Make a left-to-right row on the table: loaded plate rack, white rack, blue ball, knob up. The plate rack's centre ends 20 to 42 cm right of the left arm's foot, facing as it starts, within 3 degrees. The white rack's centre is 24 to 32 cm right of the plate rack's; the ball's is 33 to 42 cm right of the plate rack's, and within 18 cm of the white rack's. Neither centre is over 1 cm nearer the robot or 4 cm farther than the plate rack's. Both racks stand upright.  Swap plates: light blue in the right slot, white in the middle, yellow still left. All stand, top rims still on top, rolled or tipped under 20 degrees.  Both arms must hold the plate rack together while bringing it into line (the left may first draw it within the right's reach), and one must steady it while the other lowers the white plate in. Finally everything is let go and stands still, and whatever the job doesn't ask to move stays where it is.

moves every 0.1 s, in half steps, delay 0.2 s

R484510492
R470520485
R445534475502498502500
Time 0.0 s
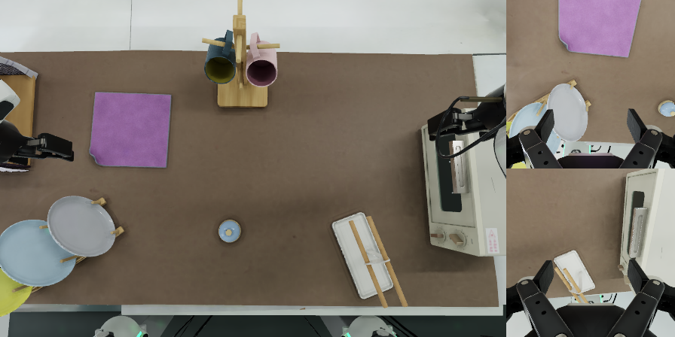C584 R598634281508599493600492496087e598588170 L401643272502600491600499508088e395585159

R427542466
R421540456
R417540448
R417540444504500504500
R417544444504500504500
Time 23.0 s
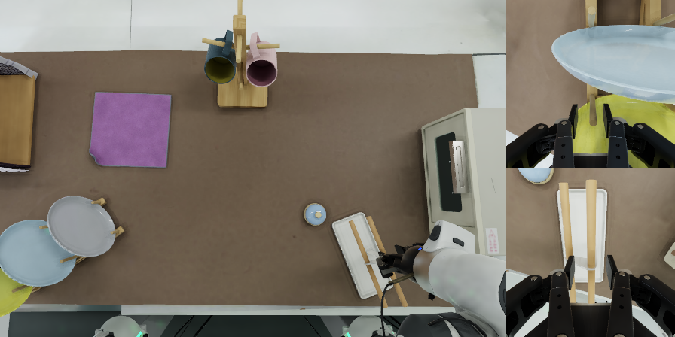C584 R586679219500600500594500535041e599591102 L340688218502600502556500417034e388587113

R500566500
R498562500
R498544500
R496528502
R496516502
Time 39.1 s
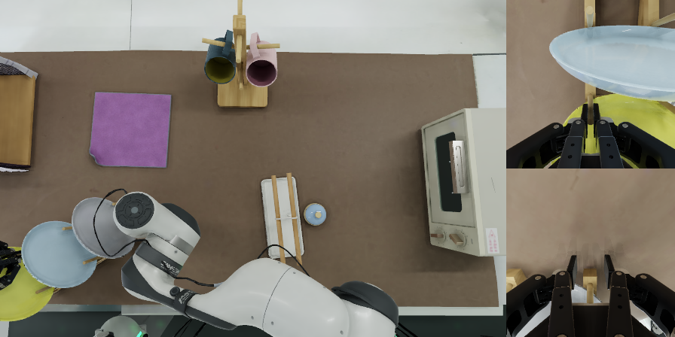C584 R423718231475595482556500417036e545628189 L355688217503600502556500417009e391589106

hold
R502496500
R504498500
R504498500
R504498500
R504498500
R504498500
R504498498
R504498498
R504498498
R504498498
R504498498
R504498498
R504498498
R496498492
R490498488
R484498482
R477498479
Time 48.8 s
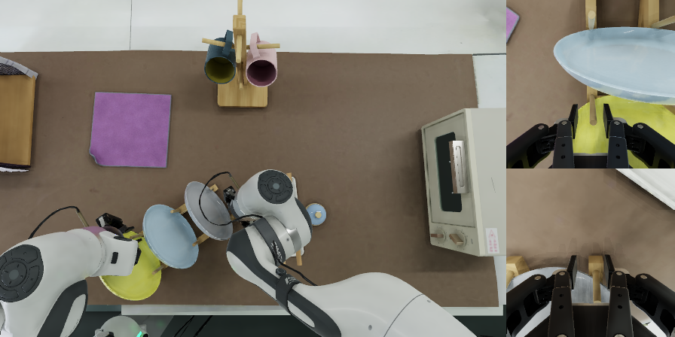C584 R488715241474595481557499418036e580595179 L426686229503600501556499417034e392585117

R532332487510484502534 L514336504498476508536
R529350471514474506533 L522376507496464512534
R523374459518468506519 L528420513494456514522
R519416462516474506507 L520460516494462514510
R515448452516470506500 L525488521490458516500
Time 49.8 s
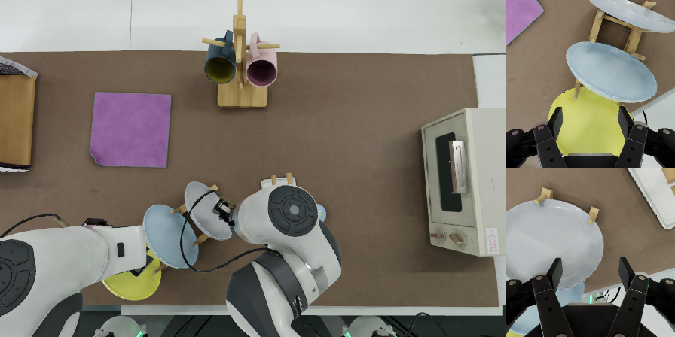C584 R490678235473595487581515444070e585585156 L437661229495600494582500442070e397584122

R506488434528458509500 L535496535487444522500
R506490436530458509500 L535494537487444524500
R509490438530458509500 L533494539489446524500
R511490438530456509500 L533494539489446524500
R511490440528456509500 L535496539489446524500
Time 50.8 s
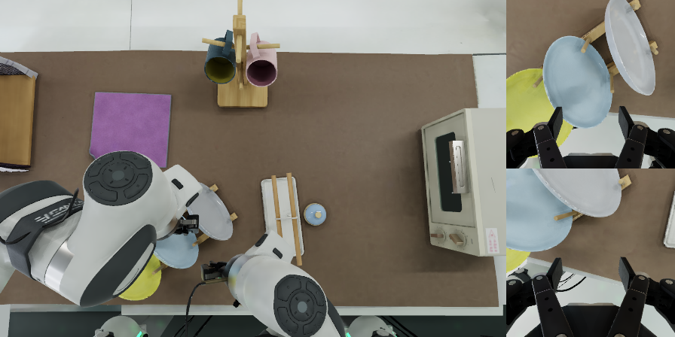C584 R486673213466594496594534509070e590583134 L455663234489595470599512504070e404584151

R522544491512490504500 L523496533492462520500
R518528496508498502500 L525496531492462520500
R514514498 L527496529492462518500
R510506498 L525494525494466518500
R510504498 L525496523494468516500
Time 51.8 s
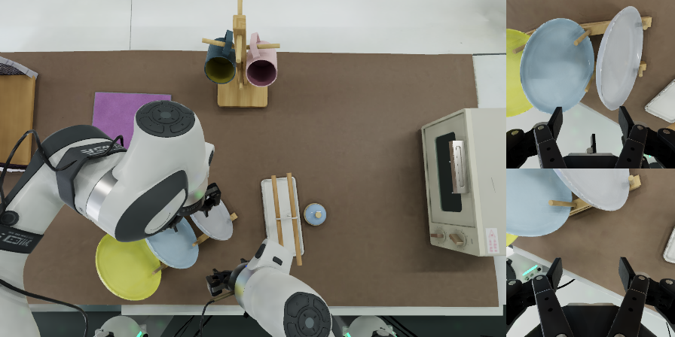C584 R487680210463593500590535524070e592583131 L466665240491590457585529543070e408590171

R502496498 L516494516494476508500
L514494514496480508500
L508494512496486508500
L504494510496490506500
L502494510498492506500
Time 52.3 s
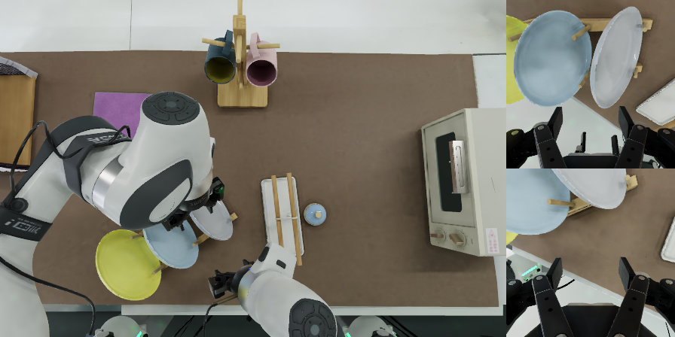C584 R488679210463593502590535524070e592583129 L469665241493589454580533550070e409592174

L500494510498492506500
L498494510498492506500
L498496510498494504500
L498498508
L498502506
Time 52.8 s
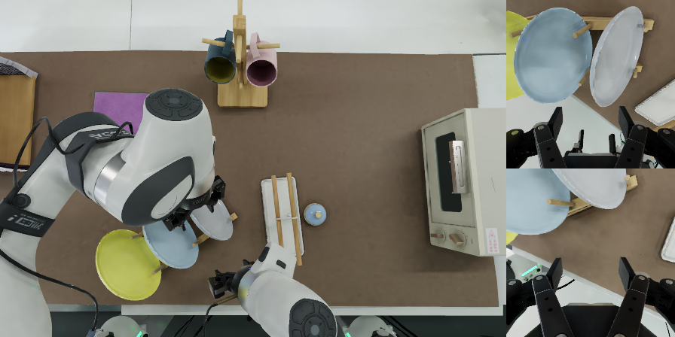C584 R488679210463593502590535524070e592583129 L470664241492588453578534552070e409593176

hold
hold
hold
L496498498
L496498498
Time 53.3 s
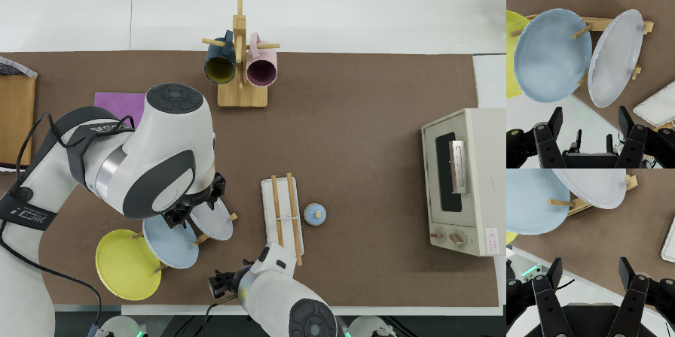C584 R488679210463593502590535524070e592583129 L470664242493587452577535553070e410594178

L496498500
L496498500
L496498500
L496498498
L496498498
L496498498
L496498498
L496498498
L496498498
L496500500
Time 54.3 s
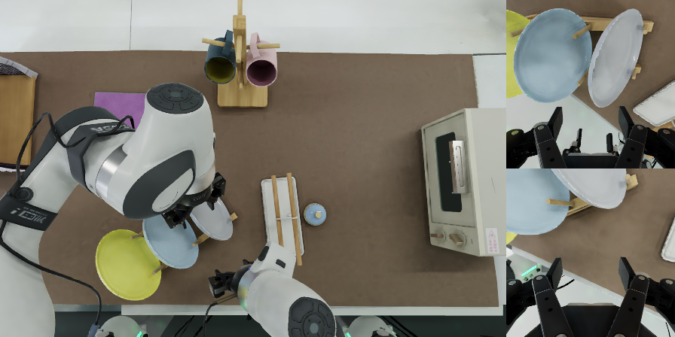C584 R488680210463593501590535524070e592583129 L470664242493587452577535553070e410594177

hold
L496502500
L496502500
L498502498
L496520498
L496540496
L496566496
L498588498
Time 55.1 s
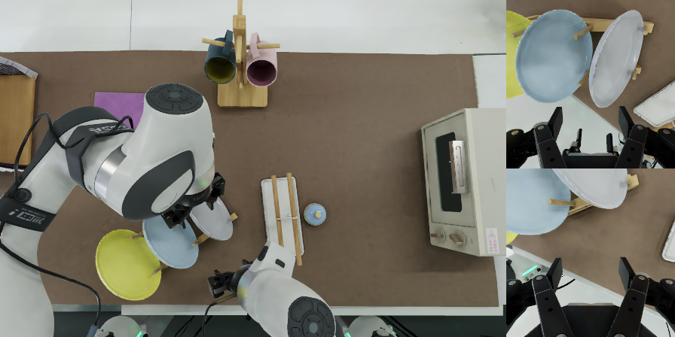C584 R488680210463593501590536524070e592583129 L469664242492588452577536553070e410594177

L498586498
L500576498
L502550500
L504530504
L504516506
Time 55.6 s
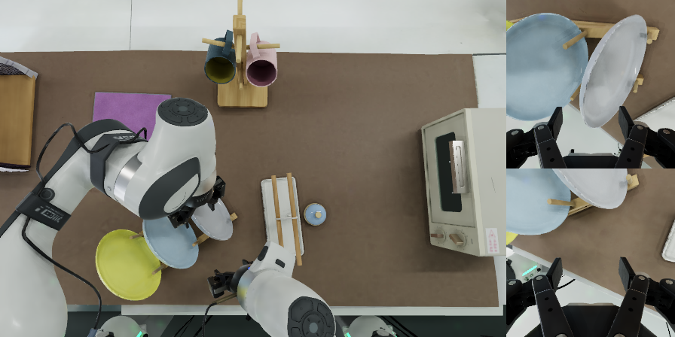C584 R488680210463593501590536524070e592583129 L469677241492587452576537553070e409594177

L504510506
L504510506
L504510506
L504510504502500498460
L502508502502500498460
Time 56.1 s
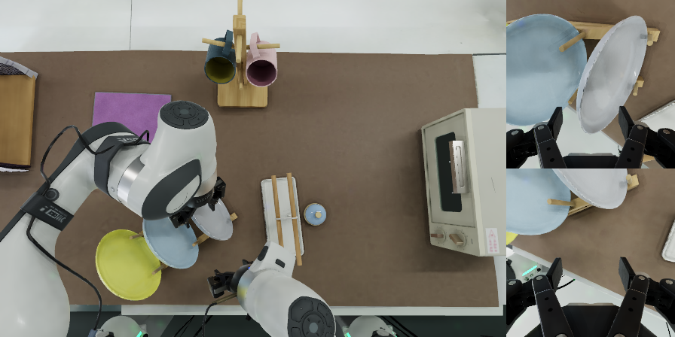C584 R488680210463593501590536524070e592583129 L469678241492587452577536553070e409594177

L502504502500500498460
L500502500500500500460
L500498500500500500462
L502500500500500500473
L502500500500500500488
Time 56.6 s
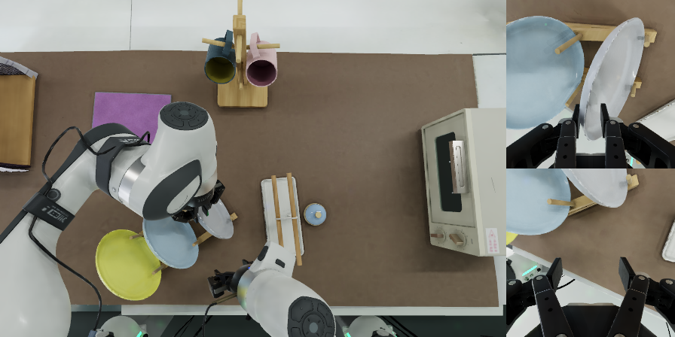C584 R488680210463593501590536524070e592583129 L469679241492588453577535553020e409594177

L500500498498498500489
L500500498498498500489
L500500498498498500489
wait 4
L500482496
L498462496
L498432496
L496404494
L498412496
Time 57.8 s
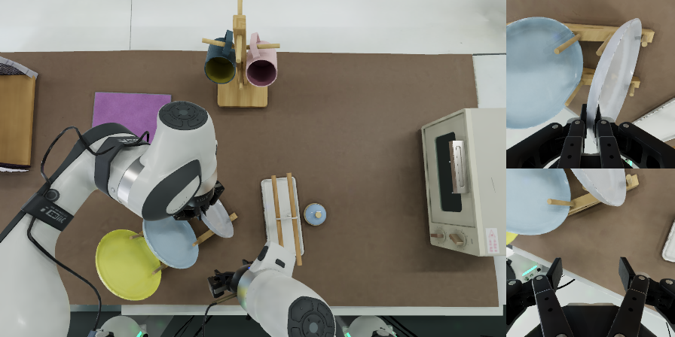C584 R488680210463593501590536524070e592583129 L469678242492588453578535553011e409593177

L500402498
L502398496
L504414496
L496410500
L490406502
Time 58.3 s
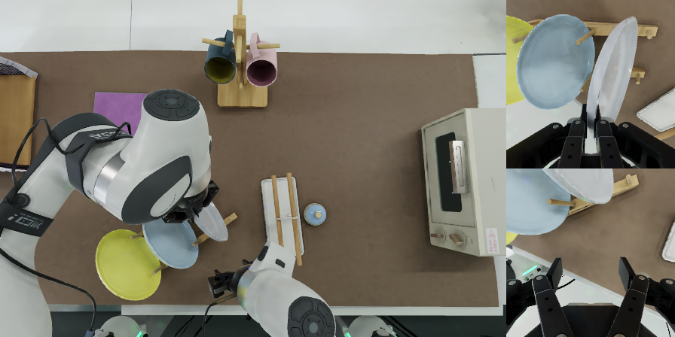C584 R488680210463593501590536524070e592583129 L467665241491588453578535552010e409592175

L488414502
R488494506502496500500 L474414509
R476488511502494502500 L462414513
R470486513502494502500 L458424513
R452482519504488502500 L444434517
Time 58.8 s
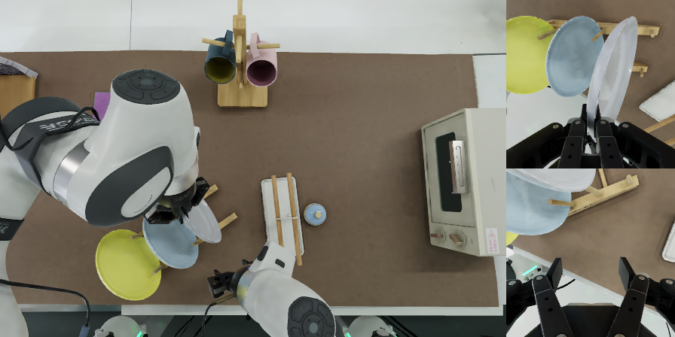C584 R488679210463593501590536524070e592583130 L463652242491588453577536553010e408592175

R437478526506484500500 L432444522500500496490
R425478528506484500500 L427452524
R415474530506482502500 L417462526502502496490
R409474532506482502500 L411472528
R407470534506484502500 L407478528
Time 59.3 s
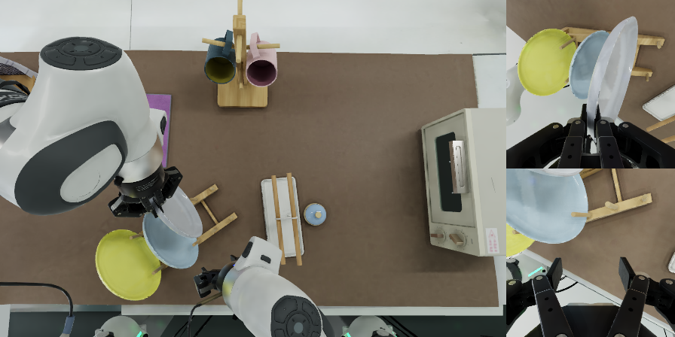C584 R480674213462592502588536531070e590583135 L452644246494588453576535554010e406592176

R405468534504484502500 L407482526
R405468532504486502500 L407486526
R405466532504486502500 L407486526502504500490
R427478524502490502500 L434486516
R428478522502490502500 L434486516
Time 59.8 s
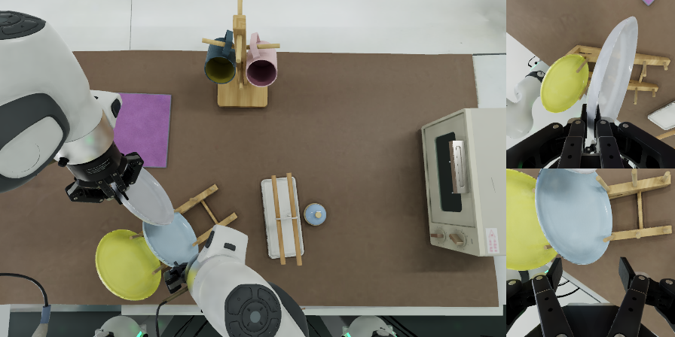C584 R465667219460592503583535543070e584584147 L435643253495588453577533554010e402592176

R428478520502490502500 L430486518
R422472520504490502500 L418486522502502500490
R434478512502492502500 L436486518
R442484505500494502500 L442492517
R452490503 L450498517
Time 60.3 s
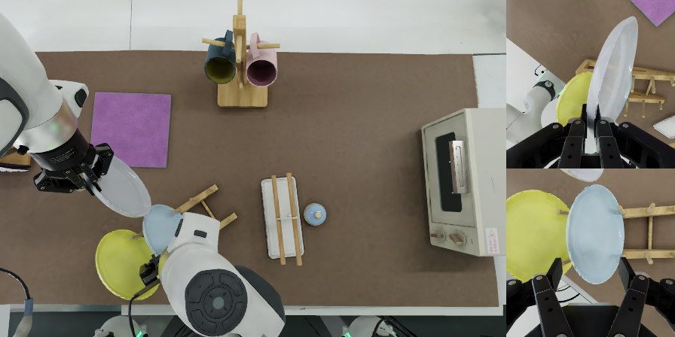C584 R455662225459591503579534550070e580587157 L421643257495589454577533554010e399592177

R458492501500496502500 L454504519
R462492497 L458508519502504498490
R466494495 L464510519
R472496493 L476510517
R476498493 L484514512
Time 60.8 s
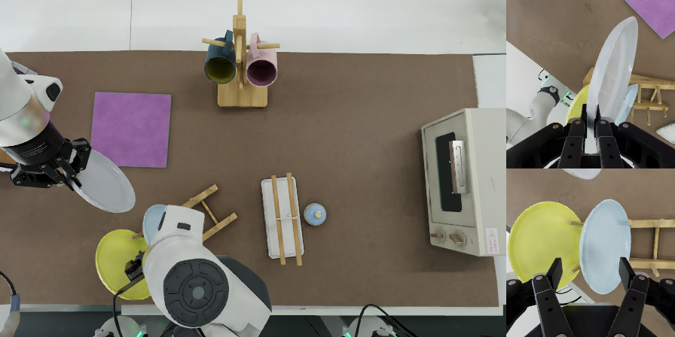C584 R449660227458591502577535553070e577589162 L412644259496589454577532555010e397592177

R480500490 L492516510
R482500490 L496518508
R482500490 L496520506
R482500490 L494520506
R484500490 L494518504
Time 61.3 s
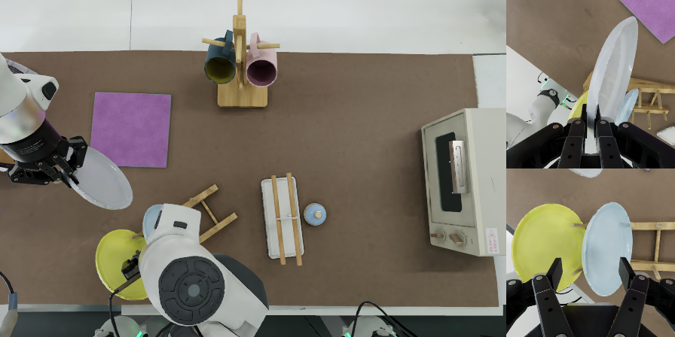C584 R448659227458591502577535553070e576589163 L409646260497589454578531555010e396592177

R488502494 L494512504
R494502498 L494506504
L494500504
L494498504
L494498504
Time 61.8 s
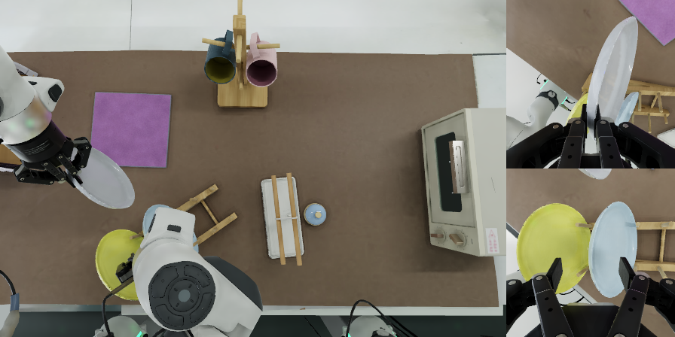C584 R446660226458591502577535553070e575590164 L409649261496589454578531555010e396592177

L496498502
hold
hold
hold
hold
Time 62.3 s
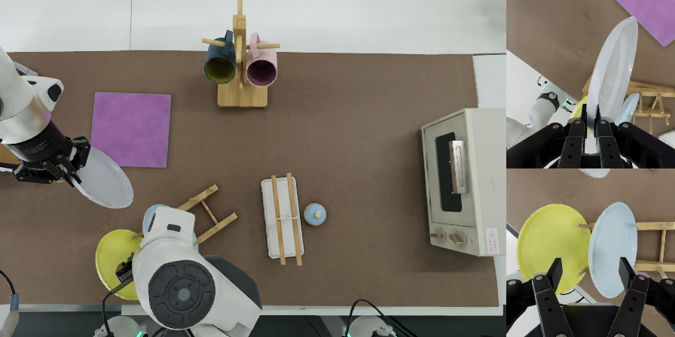C584 R446660226458591501577535553070e575590164 L408650261496589454578531554010e396592177

R502514500
R502528500
R502552500
R500570500
R498570500
R498564500
R498540500
